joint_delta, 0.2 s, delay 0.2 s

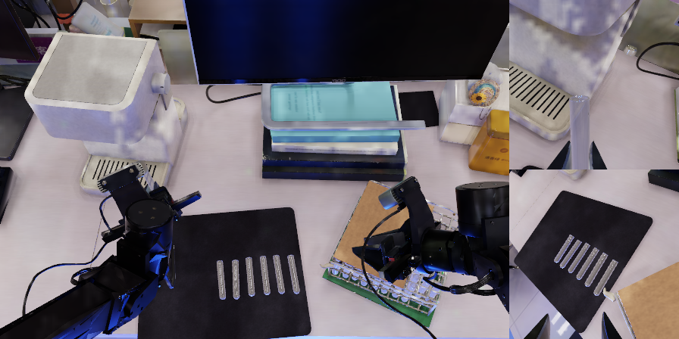R joints 8 76 57 -31 -44 -8, 309 -134 184, 32 75 -58, 63 -63 -46, 31. L joints -25 86 45 18 -34 -31, 422 206 160, 91 17 -38, 29 -92 28, 10. Camera 3 -1 866, 54 4 -84, 2 -100 -4

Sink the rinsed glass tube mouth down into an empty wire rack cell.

R582474398758540759501 L415529661167426285494
